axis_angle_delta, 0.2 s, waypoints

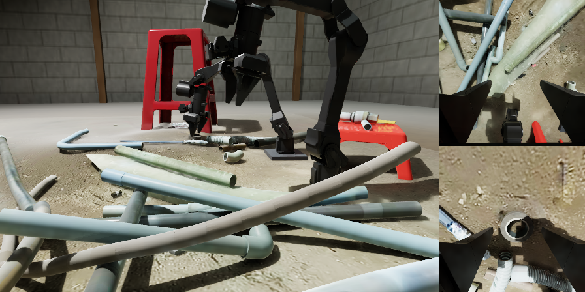R 368 -313 84, 15 -4 -99, -30 -95 0, 84. L 252 239 254, 21 4 -98, 18 -98 0, 85. Camera 310 861 284, -4 -98 -22, -100 4 0

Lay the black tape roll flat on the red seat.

right position: 0.1 0.0 -1.5; rotation: 0.13 -0.41 -0.90 0.4; gripper: 8.3
left position: 0.0 0.0 0.0; gripper: 8.6
